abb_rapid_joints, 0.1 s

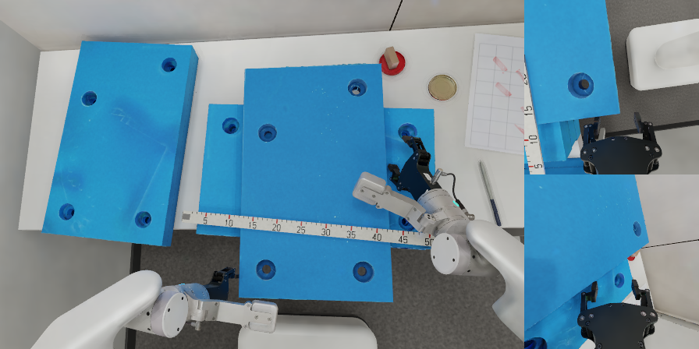R joints 80 42 -106 -80 36 27 1, 640 -197 148, 75 16 -65, 66 -28 70, 62. L joints -102 46 127 -104 -44 29 -42, 366 151 123, -2 -26 -97, -99 10 0, 62. Camera 460 4 894, 19 11 -98, 0 -99 -11
T_ROB_R: MoveAbsJ [79.6,42.2,-106.3,-79.9,35.7,27.4,1.0], vmax, fine, tool0;
T_ROB_R: g_MoveTo 62.4;
T_ROB_L: MoveAbsJ [-101.9,46.4,126.9,-103.5,-43.5,29.1,-42.3], vmax, fine, tool0;
T_ROB_L: g_MoveTo 61.9;

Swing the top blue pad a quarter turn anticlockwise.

T_ROB_R: MoveAbsJ [79.2,41.9,-106.1,-80.3,35.9,26.6,0.7], vmax, fine, tool0;
T_ROB_R: g_MoveTo 62.1;
T_ROB_L: MoveAbsJ [-101.5,45.9,126.6,-103.7,-44.0,29.5,-41.9], vmax, fine, tool0;
T_ROB_L: g_MoveTo 62.0;
